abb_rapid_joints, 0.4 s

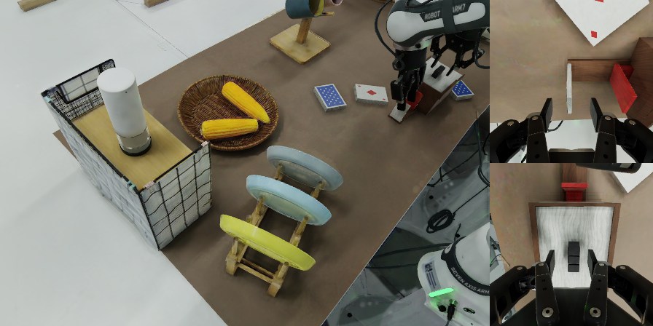R joints 11 -10 30 -136 10 127 -51, 345 -51 117, -2 2 -100, 100 -6 -2, 46. L joints -21 4 -13 -125 -12 108 -22, 355 109 73, -41 2 -91, -7 -100 1, 52. Camera 246 960 732, 35 -45 -82, -72 -69 7
T_ROB_R: MoveAbsJ [10.6,-9.9,30.2,-136.2,9.6,126.7,-51.4], vmax, fine, tool0;
T_ROB_R: g_MoveTo 45.6;
T_ROB_L: MoveAbsJ [-21.1,4.2,-12.5,-124.8,-12.1,107.7,-21.8], vmax, fine, tool0;
T_ROB_L: g_MoveTo 51.8;

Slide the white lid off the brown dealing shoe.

T_ROB_R: MoveAbsJ [10.2,-8.9,30.9,-137.1,7.4,128.5,-48.8], vmax, fine, tool0;
T_ROB_R: g_MoveTo 45.2;
T_ROB_L: MoveAbsJ [-21.1,5.7,-12.4,-125.1,-11.5,109.2,-21.5], vmax, fine, tool0;
